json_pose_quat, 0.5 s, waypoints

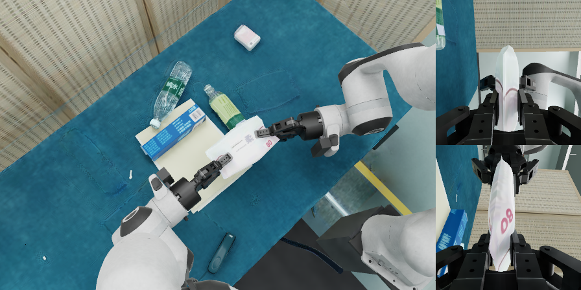R 435 -134 172, 48 88 -1, 0 1 100, 15. L 441 -14 173, 2 -100 1, 0 1 100, 18. Camera 277 148 1040, 23 -19 -95, -64 -77 0
{"right": {"position": [0.435, -0.134, 0.172], "rotation": [0.175, 0.172, 0.689, 0.682], "gripper": 0.015}, "left": {"position": [0.441, -0.014, 0.173], "rotation": [0.710, 0.704, 0.006, 0.006], "gripper": 0.018}}

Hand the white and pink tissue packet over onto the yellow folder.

{"right": {"position": [0.435, -0.133, 0.174], "rotation": [0.174, 0.171, 0.687, 0.685], "gripper": 0.055}, "left": {"rotation": [0.708, 0.706, 0.006, 0.008], "gripper": 0.000}}
